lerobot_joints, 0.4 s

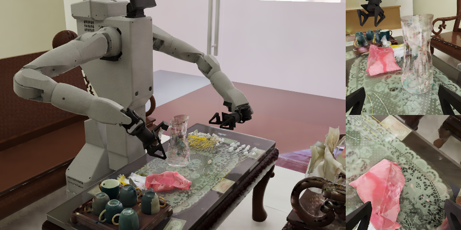R joints -1 -79 27 112 -56 -30 17, 503 -336 209, 46 45 -77, 69 -72 0, 89. L joints 52 47 -82 -71 65 -32 83, 512 136 191, -38 -92 -8, -92 39 -8, 88. Camera 1363 -1508 912, -53 77 -34, 82 57 0
{"right_j1.pos": -1.5, "right_j2.pos": -79.3, "right_j3.pos": 26.9, "right_j4.pos": 112.3, "right_j5.pos": -56.1, "right_j6.pos": -29.9, "right_j7.pos": 16.6, "right_grip.pos": 99, "left_j1.pos": 51.6, "left_j2.pos": 47.3, "left_j3.pos": -82.0, "left_j4.pos": -71.4, "left_j5.pos": 65.0, "left_j6.pos": -31.8, "left_j7.pos": 83.4, "left_grip.pos": 98}

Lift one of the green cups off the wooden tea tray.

{"right_j1.pos": -4.7, "right_j2.pos": -77.2, "right_j3.pos": 26.3, "right_j4.pos": 104.1, "right_j5.pos": -50.7, "right_j6.pos": -34.3, "right_j7.pos": 24.7, "right_grip.pos": 100, "left_j1.pos": 47.7, "left_j2.pos": 44.4, "left_j3.pos": -80.3, "left_j4.pos": -69.8, "left_j5.pos": 74.4, "left_j6.pos": -28.2, "left_j7.pos": 78.7, "left_grip.pos": 100}
